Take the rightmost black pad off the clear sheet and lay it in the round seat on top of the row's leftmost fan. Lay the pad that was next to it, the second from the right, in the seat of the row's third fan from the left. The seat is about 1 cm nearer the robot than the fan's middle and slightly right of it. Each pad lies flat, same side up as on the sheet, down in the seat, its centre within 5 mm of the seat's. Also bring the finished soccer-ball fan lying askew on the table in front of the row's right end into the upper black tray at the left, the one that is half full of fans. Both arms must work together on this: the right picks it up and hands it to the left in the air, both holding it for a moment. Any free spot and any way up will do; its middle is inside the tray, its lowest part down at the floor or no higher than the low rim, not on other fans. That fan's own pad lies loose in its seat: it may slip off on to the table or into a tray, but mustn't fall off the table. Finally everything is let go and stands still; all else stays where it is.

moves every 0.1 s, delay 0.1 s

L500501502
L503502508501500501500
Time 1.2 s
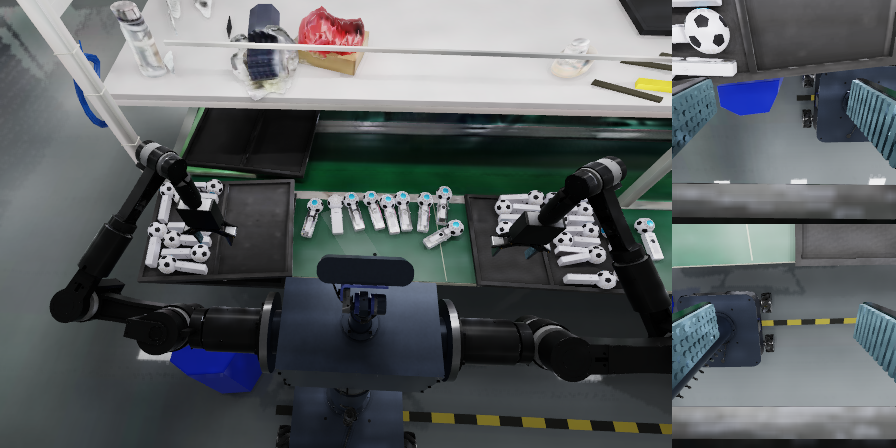C560 R621747364498600503600502491086 L406757380500600499600500493084

L504504515501499502500
L507508522502500503500
L510511529502500504500
L514514534502500504500
L519518537503500505500
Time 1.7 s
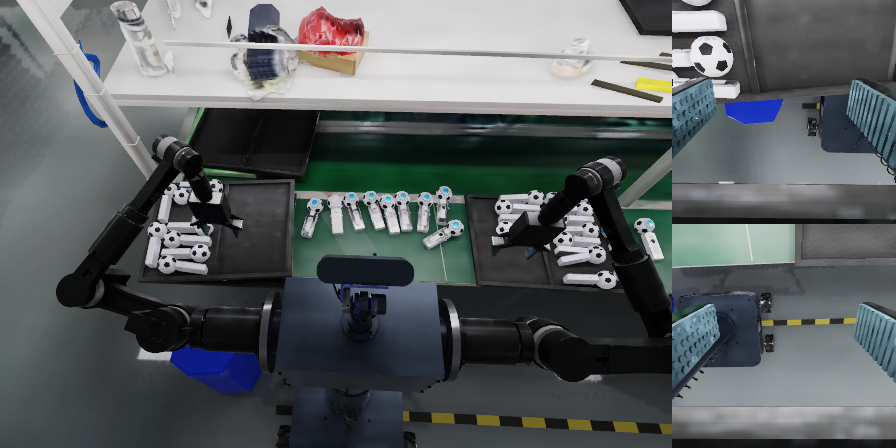C560 R621747364498600503600502491086 L409762393493600502600507494084

L525522540504501505500
L532527542504502505500
L539531541505502504500
L547534539505504503500
L555537536505505503500
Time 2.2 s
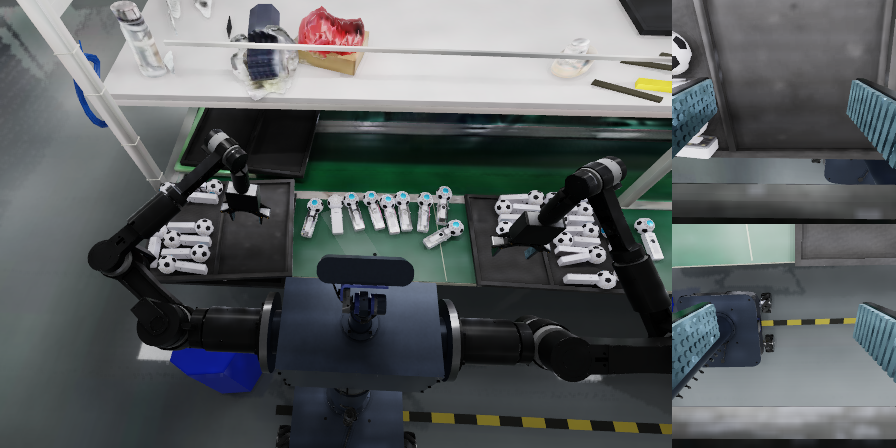C560 R621747364498600503600502491086 L427778414485598511598516493084

L564540531506505502500
L572542524506505500500
L577543516506506499500
L582542507505507498500
L587540500505507496500
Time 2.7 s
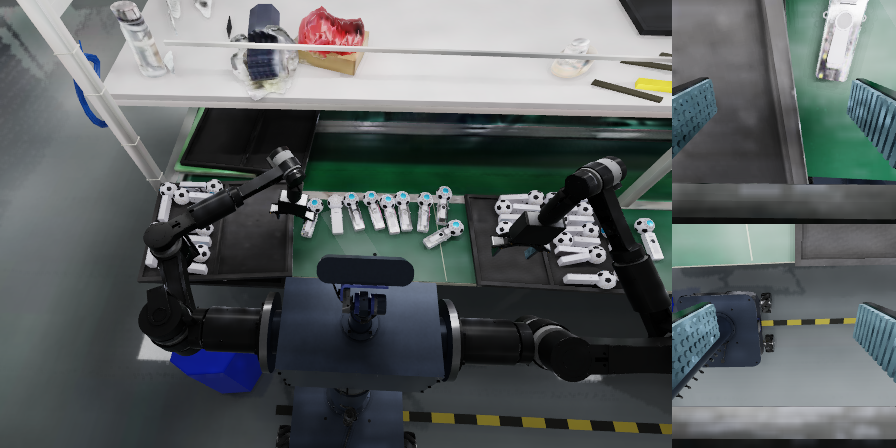C560 R621747364498600503600502491086 L464800424486596523597518486084

L588537492505507495500
L587533484504507495500
L586528478503507494500
L582523474503507494500
L574518471503506494500
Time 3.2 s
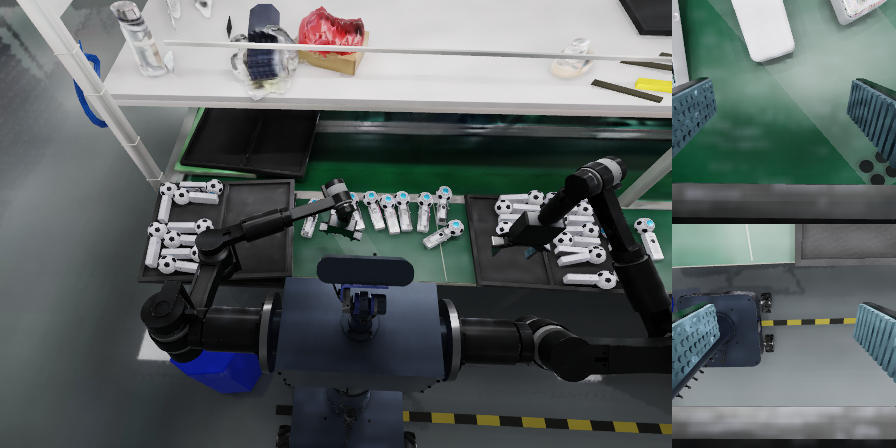C560 R621747364498600503600502491086 L508817415498595531597510476084

L567513470502505493500
L557508473501504494500
L545505477501503495500
L534503482501503496500
L520501489
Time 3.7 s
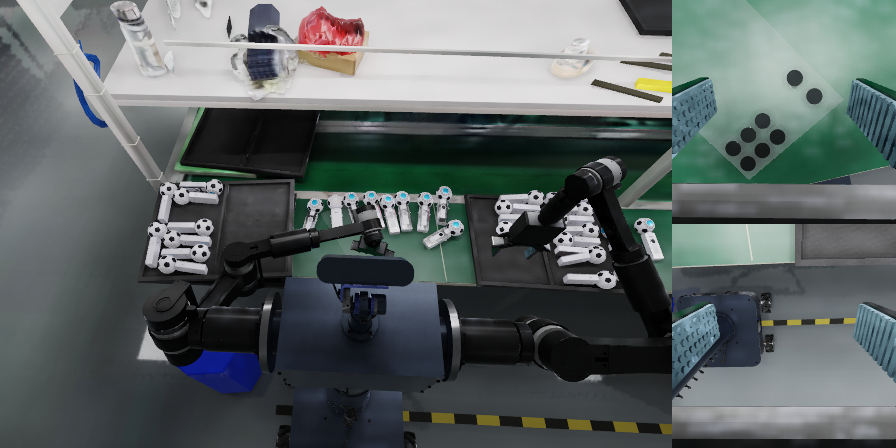C560 R621747364498600503600502491086 L533822402509594533595501470084

L509499495
L504499499
L503499500
L503499499
L503499499
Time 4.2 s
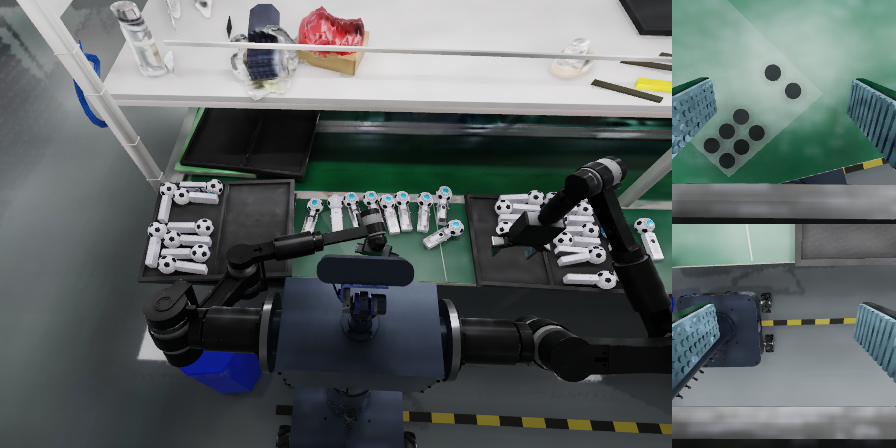C560 R621747364498600503600502491086 L535822400510594533595501470084

L502499499
hold
hold
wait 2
L501502501501500500460
L502504502502500499460
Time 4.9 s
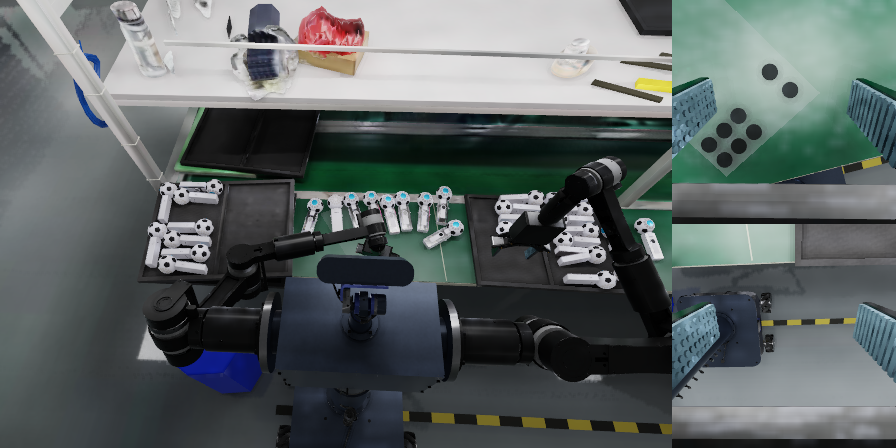C560 R621747364498600503600502491086 L536822401510594533595501469074

L503504501502500499460
L502503501502500500460
L502503501501500500477
L502503501501500500491
L501502501
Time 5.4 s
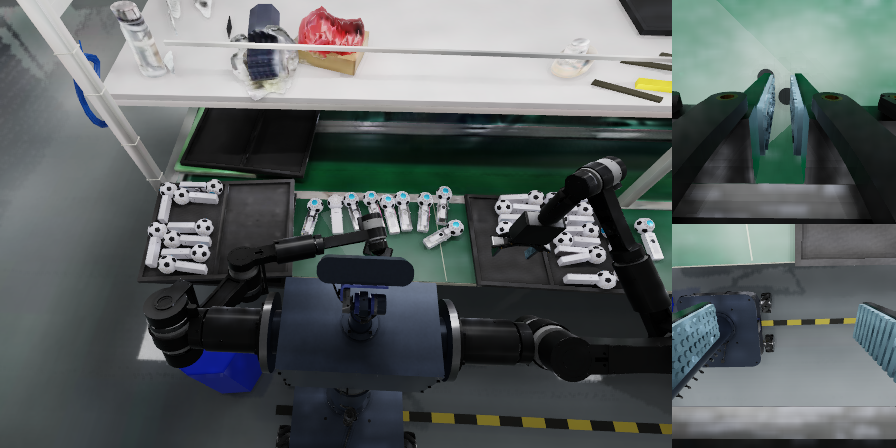C560 R621747364498600503600502491086 L537824401511593536595501470010

L501502500
L501502500
L502502500
L501502501
L501502501
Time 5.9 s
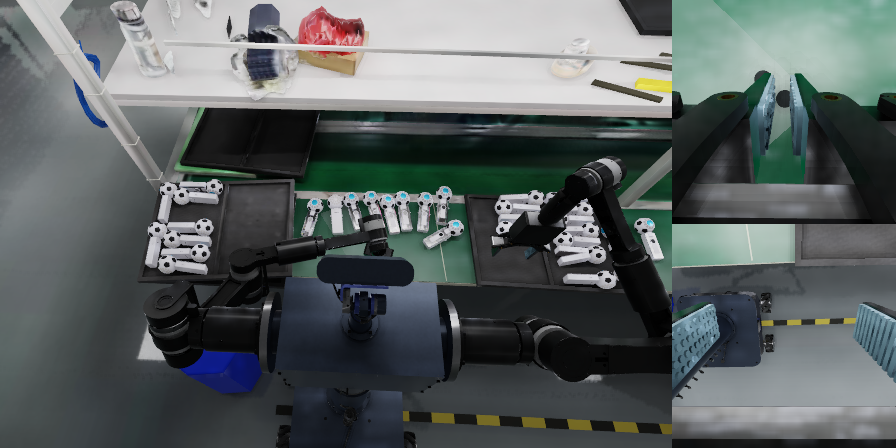C560 R621747364498600503600502491086 L537825402511593536595501470010

L501502501
L501502501
L501502500
L501502500
L501502501
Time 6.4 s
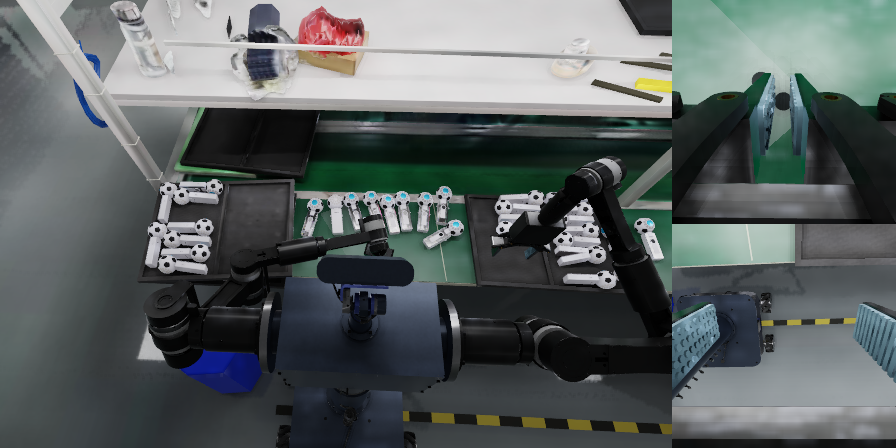C560 R621747364498600503600502491086 L538826402511593536596501470010

hold
hold
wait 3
L501501500
L501502500
L500502500
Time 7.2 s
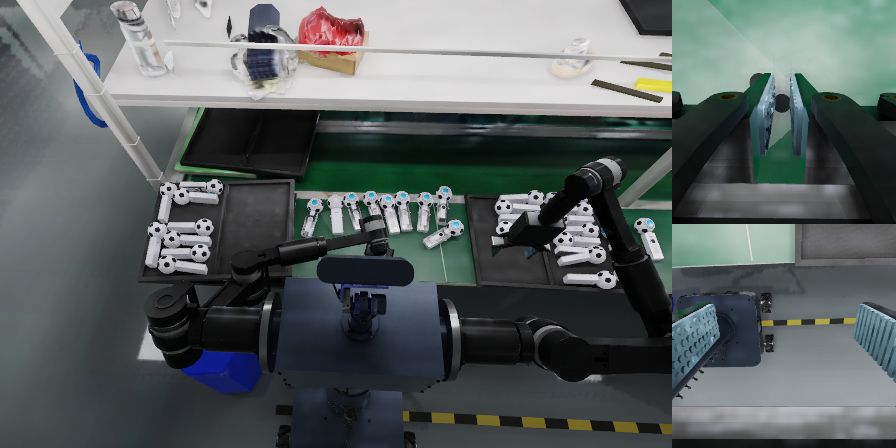C560 R621747364498600503600502491086 L538827402511593536595501470010

L500503501
L500503501
L501502500
L501502500
hold
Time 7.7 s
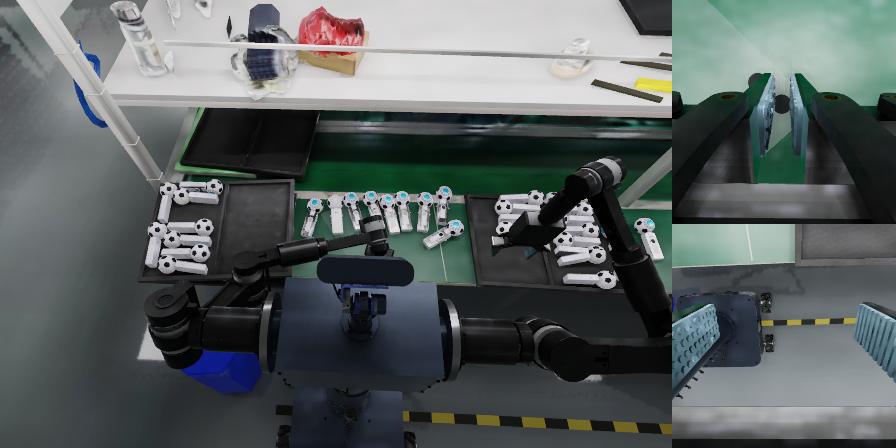C560 R621747364498600503600502491086 L538828403511593536595501470010

hold
hold
hold
L500500501500500500495
L500500501499500500495
L500500500500500500495
